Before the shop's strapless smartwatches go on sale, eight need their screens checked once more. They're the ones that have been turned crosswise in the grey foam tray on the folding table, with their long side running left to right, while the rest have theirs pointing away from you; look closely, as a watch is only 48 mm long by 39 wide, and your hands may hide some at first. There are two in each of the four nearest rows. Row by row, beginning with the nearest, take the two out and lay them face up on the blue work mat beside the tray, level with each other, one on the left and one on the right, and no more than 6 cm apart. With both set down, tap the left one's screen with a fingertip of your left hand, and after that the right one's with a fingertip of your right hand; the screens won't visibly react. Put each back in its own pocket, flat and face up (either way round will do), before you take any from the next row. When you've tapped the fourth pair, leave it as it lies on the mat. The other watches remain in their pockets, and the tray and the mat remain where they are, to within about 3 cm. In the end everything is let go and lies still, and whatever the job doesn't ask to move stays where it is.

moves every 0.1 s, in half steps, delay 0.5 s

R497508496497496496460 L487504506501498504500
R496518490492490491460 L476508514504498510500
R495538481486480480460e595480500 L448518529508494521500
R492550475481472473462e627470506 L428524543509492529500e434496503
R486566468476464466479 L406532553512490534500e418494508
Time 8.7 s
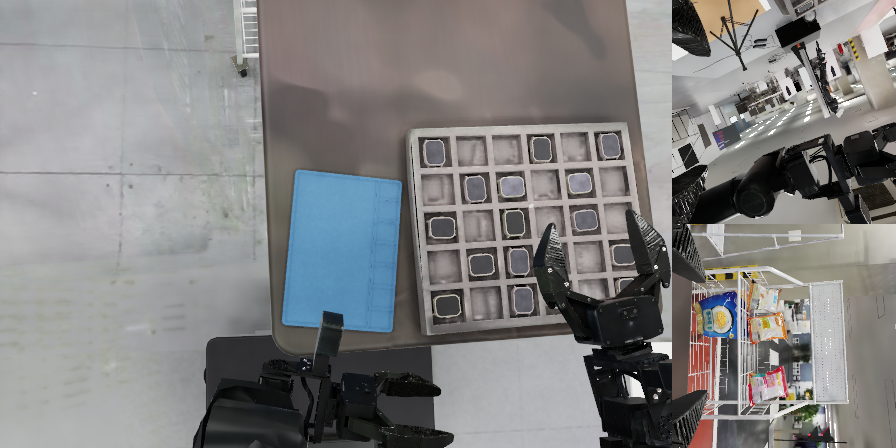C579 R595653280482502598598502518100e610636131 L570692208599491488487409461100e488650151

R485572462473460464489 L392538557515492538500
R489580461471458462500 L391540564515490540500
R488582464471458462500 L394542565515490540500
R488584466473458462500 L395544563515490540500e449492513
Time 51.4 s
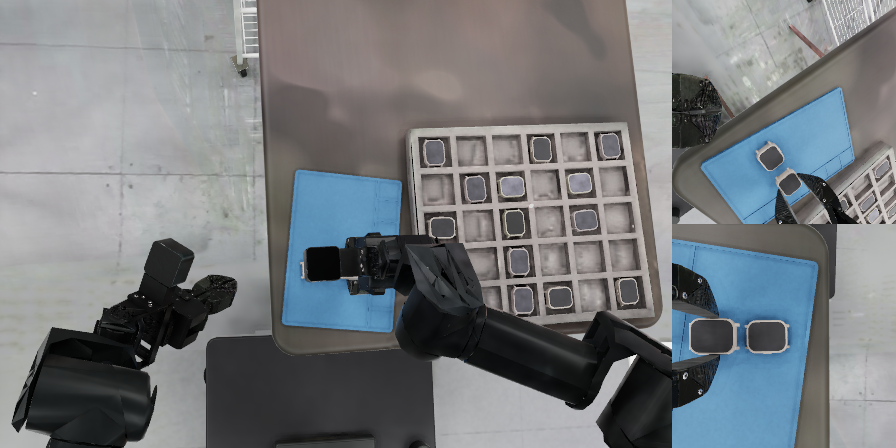C579 R538747262486599499493500600039e606649217 L489736254550581529579470446000e451643161

R498488498e507492515 L599498499
R503474504 L587500499
R500462502500498512500 L561518502
R500456502500498524500 L541538501
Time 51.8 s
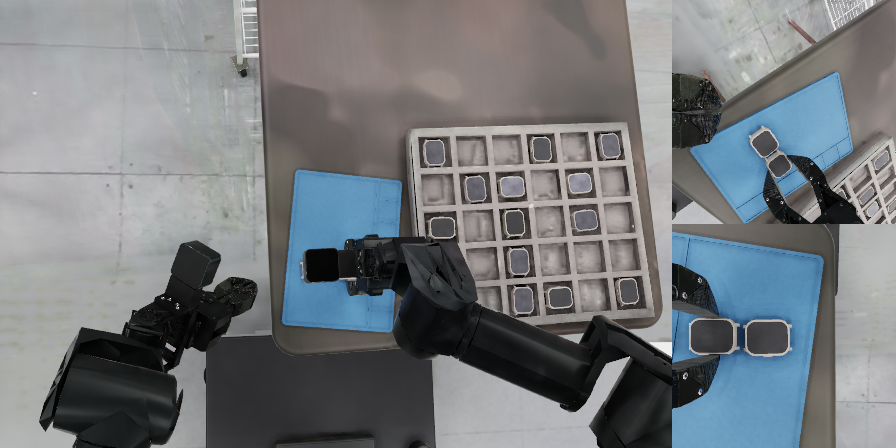C579 R539751262486599499493500600041e605649217 L501735253550582528579471446000e456645161

R506474501498502514500 L516530499
R498490498 L508508501
R493498497 L503498506
L503498506
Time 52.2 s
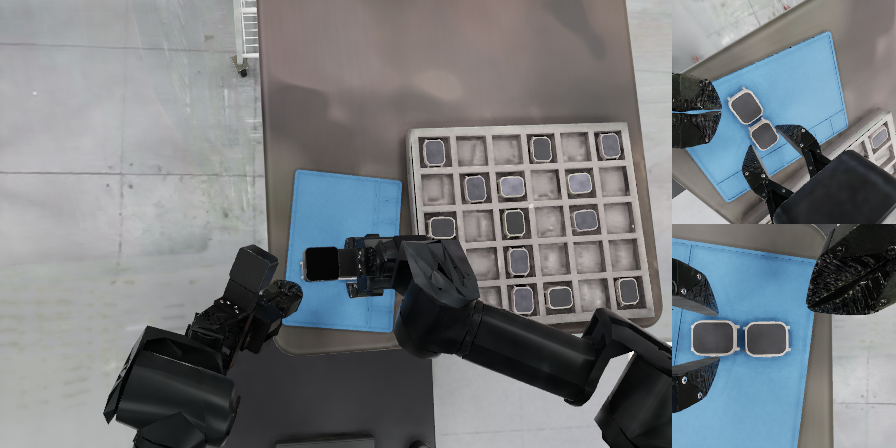C579 R538746261483598498493500600044e608648218 L518736253551581529578470445000e464649161

L503498504
L503498504
hold
hold
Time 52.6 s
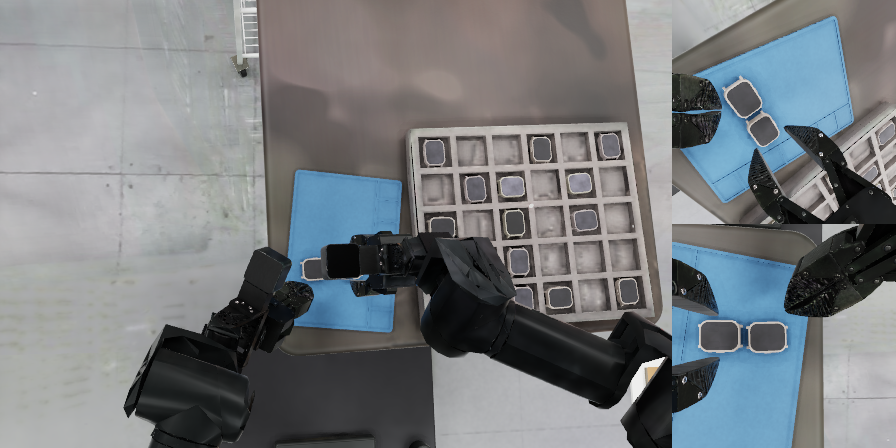C579 R539743262477597498494500600044e614648216 L519740252551581528578470446000e466650162

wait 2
L509510519
L517520538
L520524543
L517526538
L510520521
L503512508
L500510500e485498509
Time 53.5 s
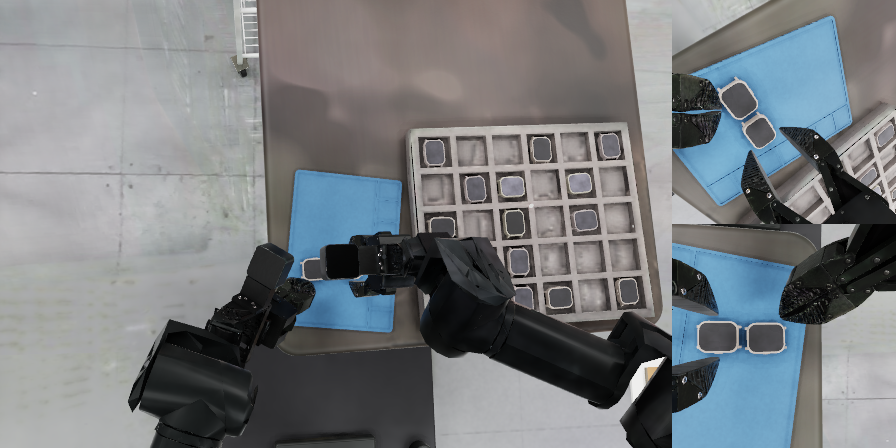C579 R539743262477597498493501600044e614648216 L521742256551581528578470446000e468651165

L500510498e483496509
R500508514 L495508497
R501516528 L494506499
R504522536 L494490499
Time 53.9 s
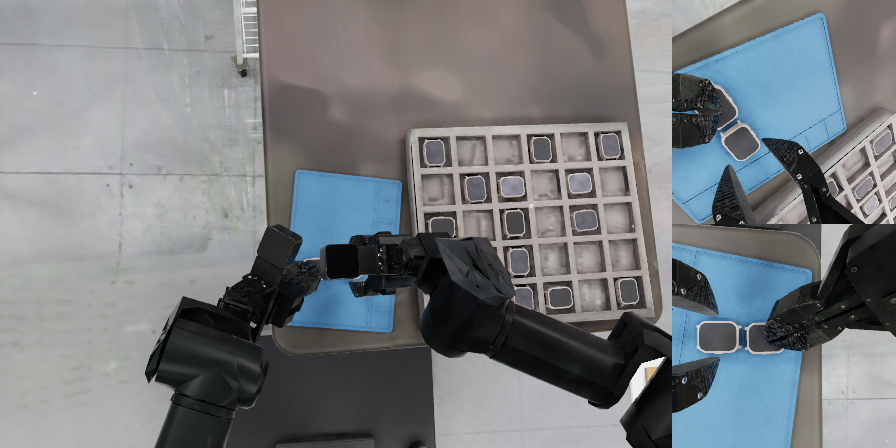C579 R539743262477597498493501600044e614648216 L523746261551581529578470446000e470653171

R505526532e487492520 L494472499
R505520517e495492515 L466454494
R508512509 L437446487
R502510500 L393458480
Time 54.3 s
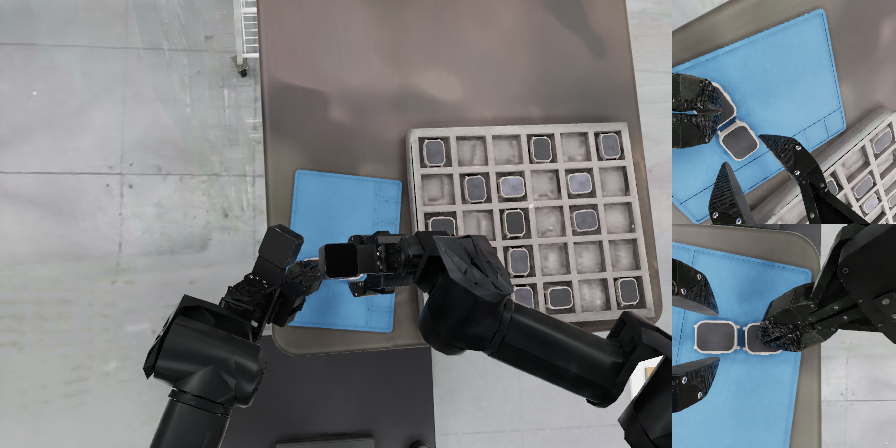C579 R538745263476597497493501600044e612648218 L524747261552581529578469445000e468653172

R500510500 L372466476
R500508500 L367488472
R500506498 L384502476
R500490498 L421514477
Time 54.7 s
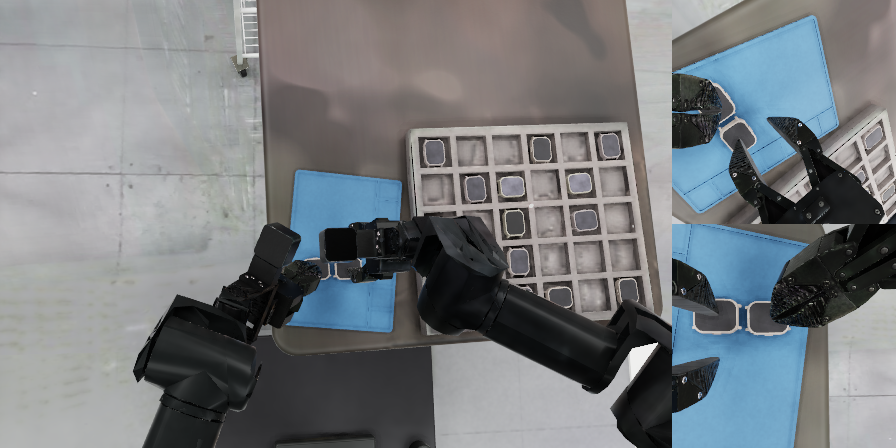C579 R539748268476597498494501600044e610647220 L519738260551581529578470445000e463650169

R500472498 L444518483
R502468487501500496500 L476510490
R503472483504500489500 L487504494
R499490474502498486500e488494512 L497500496
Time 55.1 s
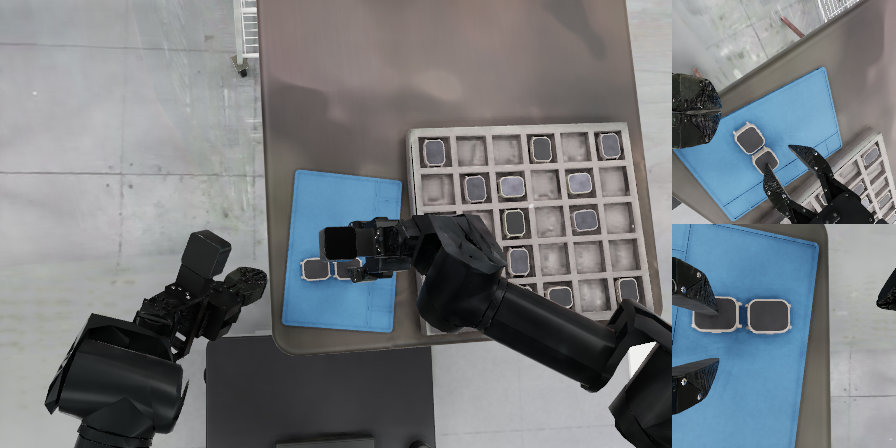C579 R539749268476597497494501600046e610647220 L496734256552580529578470445000e452644164

R496506474502498487500e480496512 L497500496
R500512488503498491500
R503518491
R504512499
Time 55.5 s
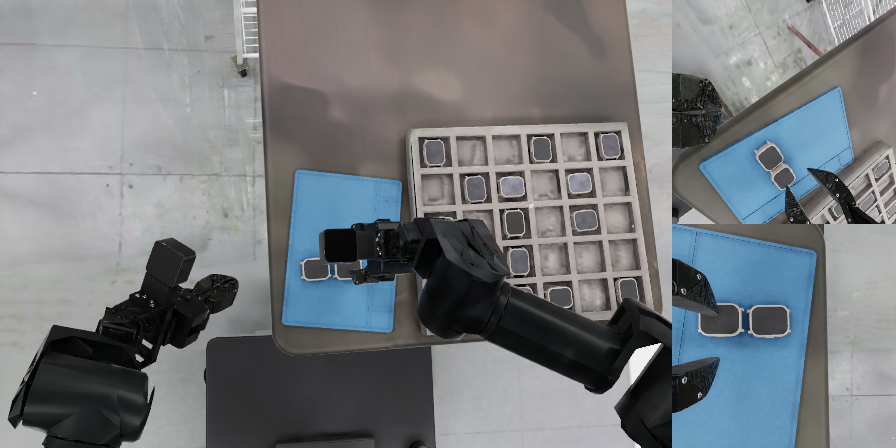C579 R540744265481598498495501600044e610647221 L489736255551581529578470445000e448642162

R502504498
hold
hold
R502512500
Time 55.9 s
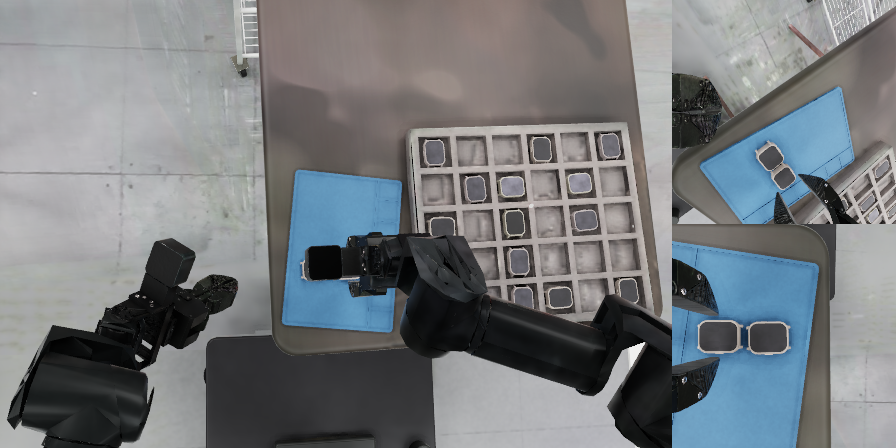C579 R539746262486599499494500600044e608646222 L489736254551581529578470446000e448642162

R500526498
R502524498
R502514500
R502504502500502500484
R500502500500502502484
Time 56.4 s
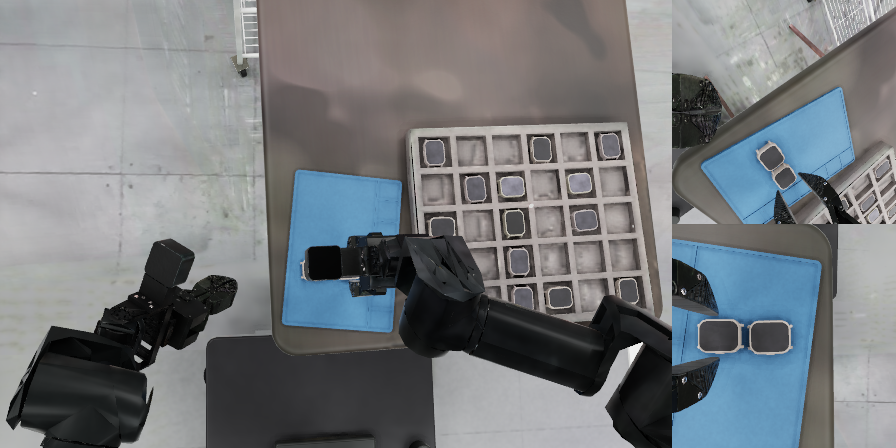C579 R539747262486599499493500600044e607647221 L489736254551581529578470446000e448641162

R500484500500500502488
R500468500500500500490
R507452505502500500490
R515442505502498500490
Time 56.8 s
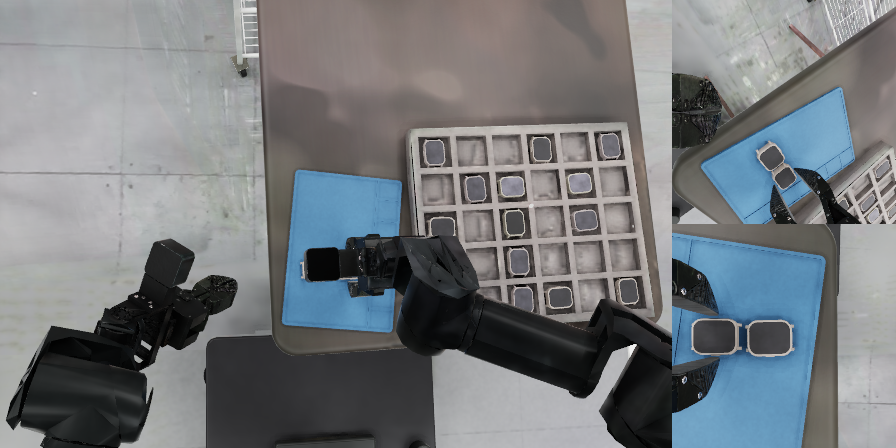C579 R539750262487599499494500600041e606647221 L489736254551581529578470446000e448641162

R546454506e560482516
R566466509
R603482510
R617490508
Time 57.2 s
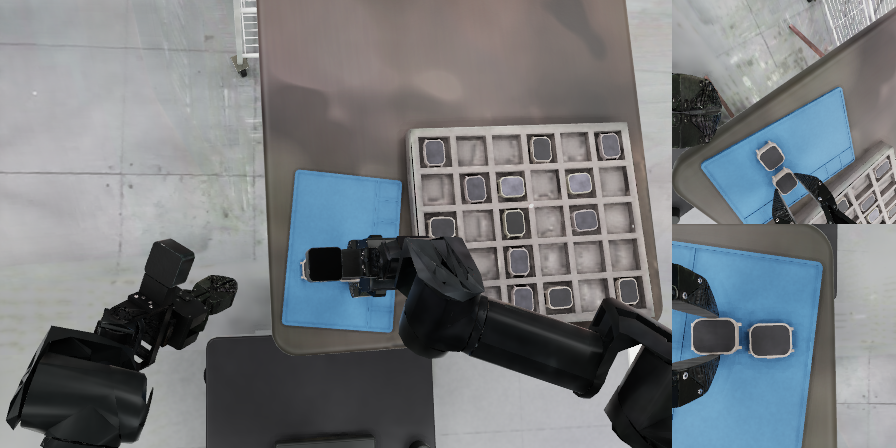C579 R540745261486599498494501600039e610646221 L489736254551581529578470446000e448641162

R629494508
R627494506
R625494509
R627494508
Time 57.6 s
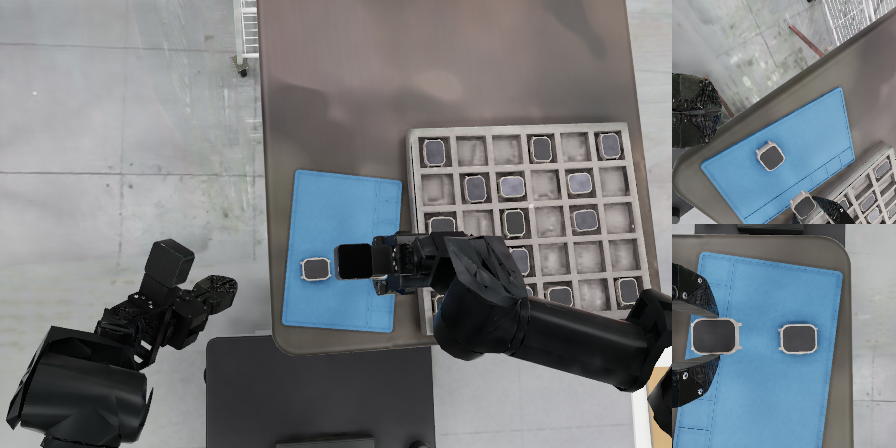C579 R554738262487599499493500600039e624642222 L489736254551581529578470446000e448641162

R629496508
R630498510
R632500510
R636500511
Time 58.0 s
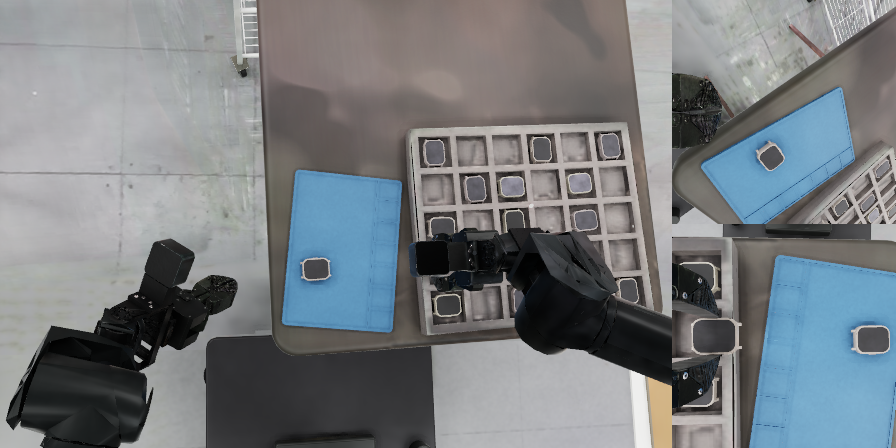C579 R581737264487599498493501600039e644635216 L489736254551581529578470446000e448641162

R636500509
R638500511
R638502511e524474475
R638504511e517484481
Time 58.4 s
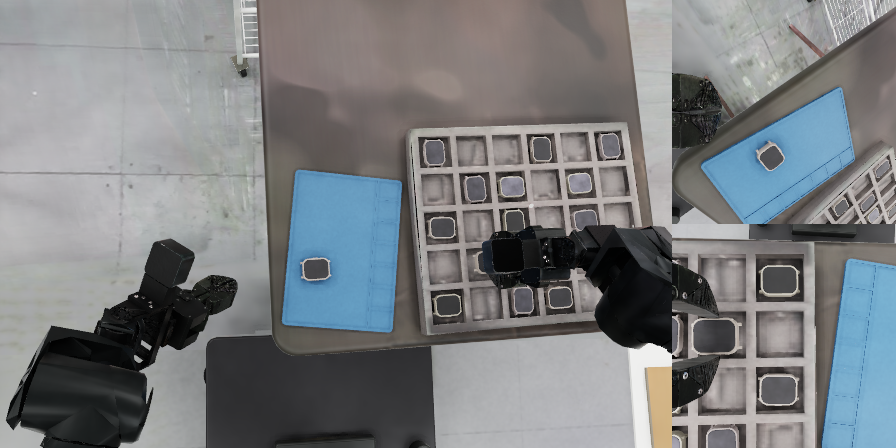C579 R607737265486599498493501600039e658625210 L489736254551581529578470446000e448641162

R639504506
R641504508
R627504508
R614502511
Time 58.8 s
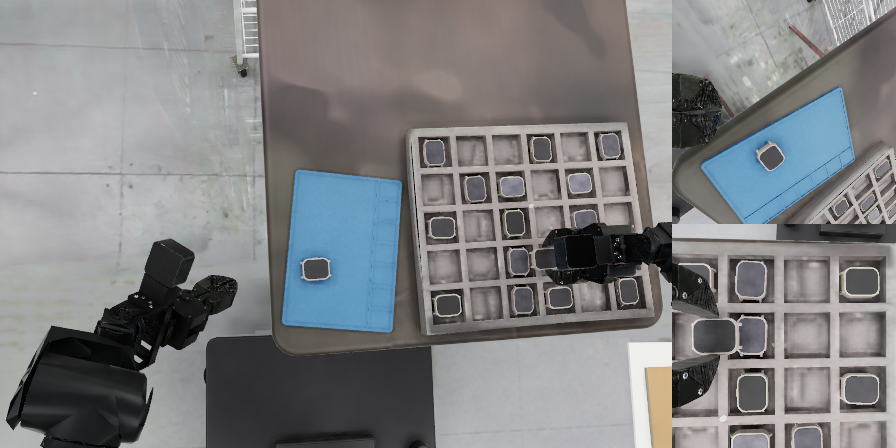C579 R633737267486599499492500600039e666618205 L489736254551581529578470446000e448641162

R575502509
R554502507
R523502504
R511500502
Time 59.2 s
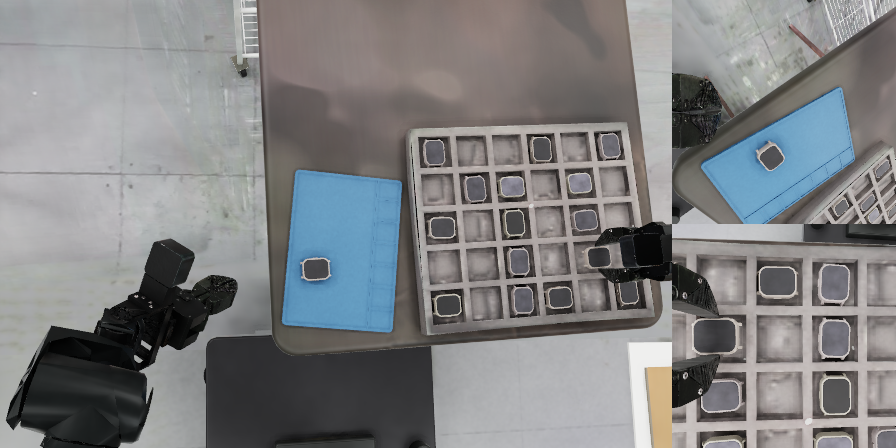C579 R660738267486599498493501600039e667616205 L489736254551581529578470446000e448641162

hold
hold
hold
R500512502
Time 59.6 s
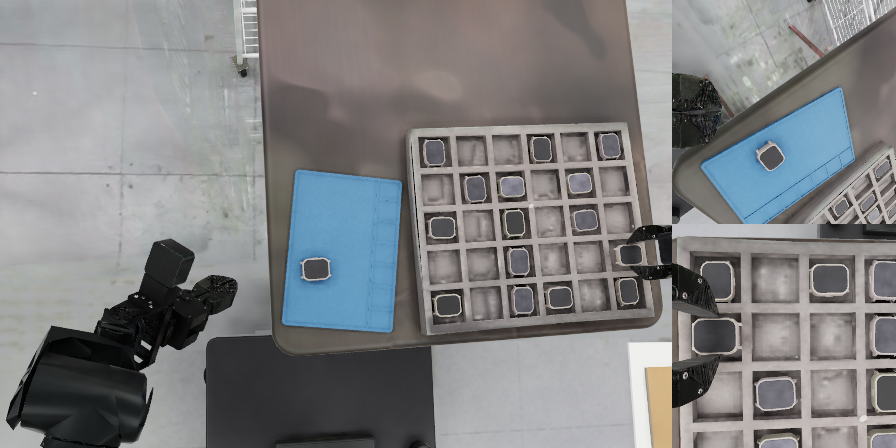C579 R671739268486599499494500600039e665618207 L489736254551581529578470446000e448641162

R500524502
R502528500
R506528499
R504520499500500500505
R504514499
R504506501500500500514
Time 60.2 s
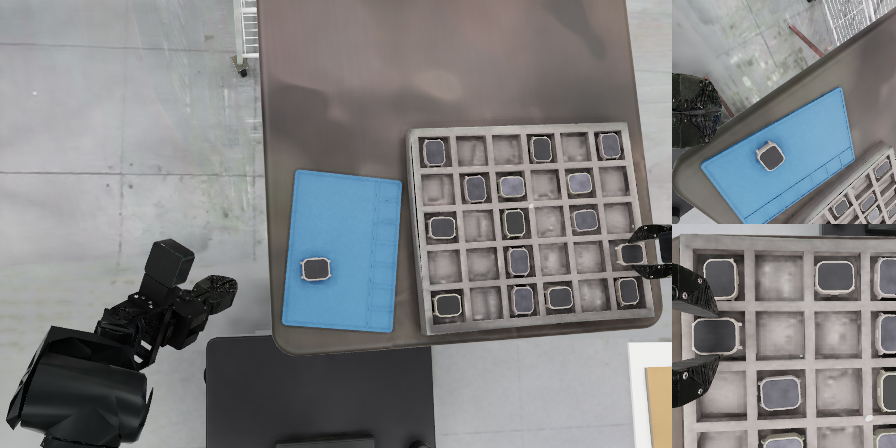C579 R670741268486599499493500600039e663619209 L489736254551581529578470446000e448641162

hold
R502486500
R502474500500500500496
R487480498500500500495
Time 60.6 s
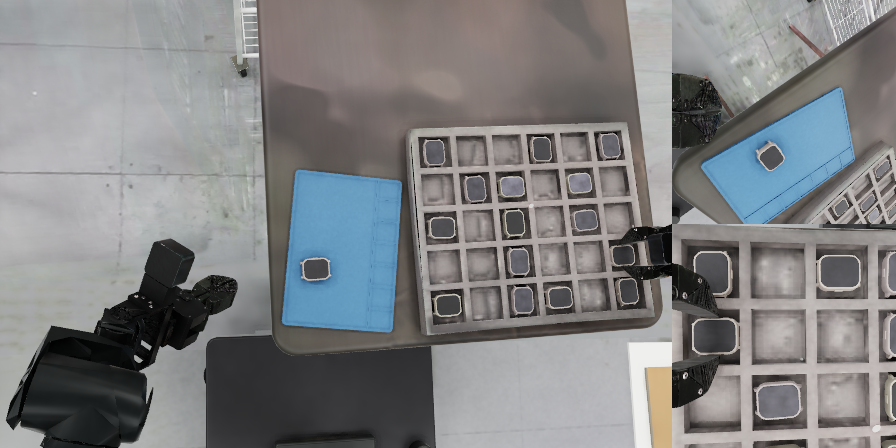C579 R670746268486599499493500600039e660623211 L489736254551581529578470446000e448641162

R467492498500500500495
R432496496
R412496495
R381496492
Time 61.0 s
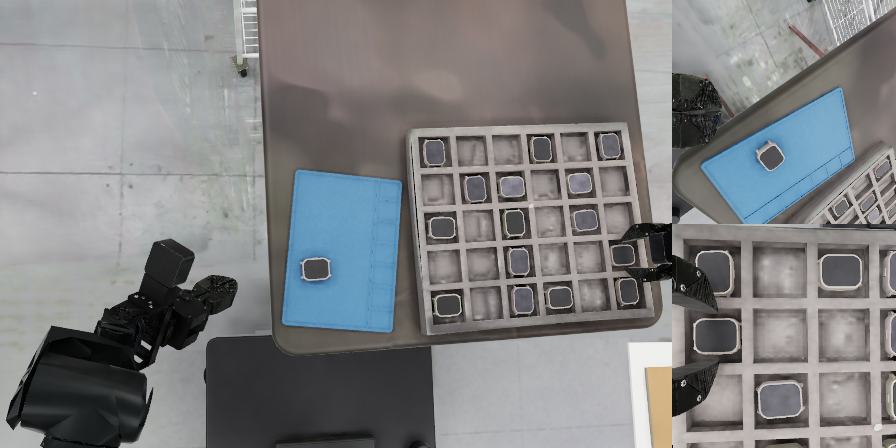C579 R671743268486599499493500600049e661622211 L489736254551581529578470446000e448641162

R368496490501498504500
R362496491501498506500
R365498493
R362498491499498504500e475538496
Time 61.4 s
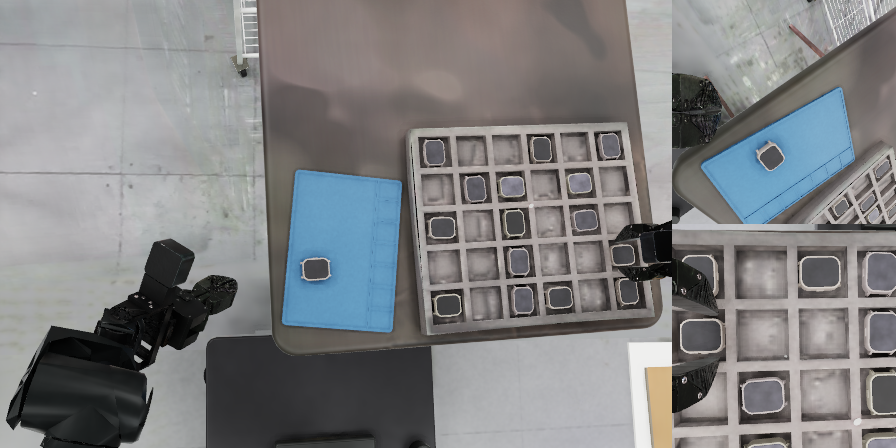C579 R661742268487599499494501600044e664619207 L489736254551581529578470446000e448641162

R364498487e469546497
R365498493501500506500
R367496495
R370498490
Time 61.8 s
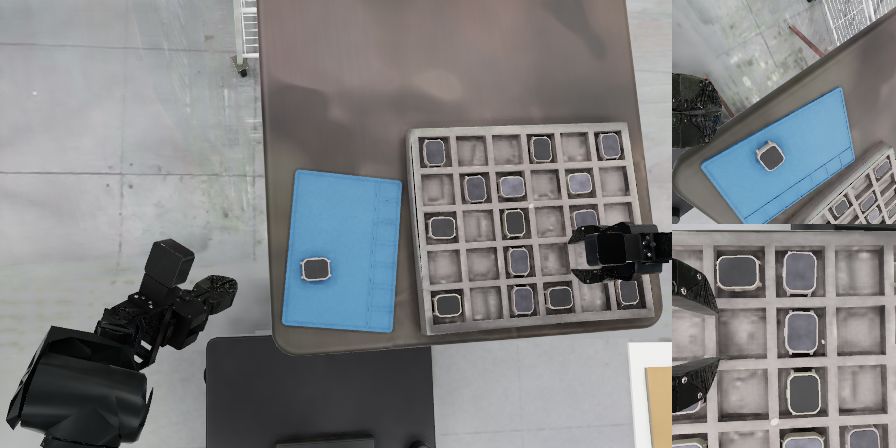C579 R635742267486599500495500600044e663622205 L489736254551581529578470446000e448641162

R366498491
R367498493499498504500
R369500492
R375500493
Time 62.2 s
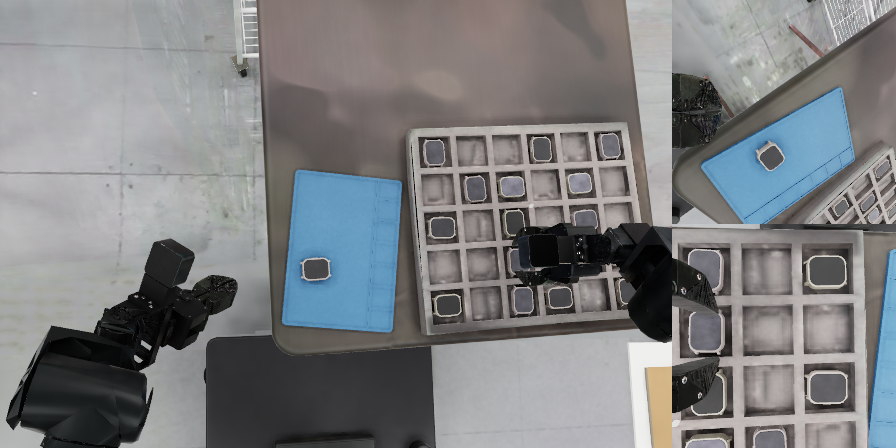C579 R608742266484599499494500600044e656630206 L489736254551581529578470446000e448641162

R375502491
R375504493500498502500
R377504493e405532513
R379504493e398526512
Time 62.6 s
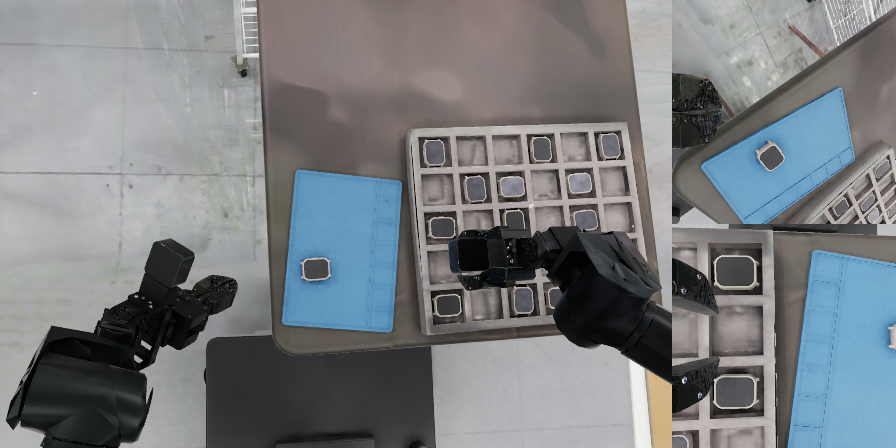C579 R581741264482598498494500600044e643639210 L489736254551581529578470446000e448641162

R374506489498502502500
R393508494
R410508497
R441512498
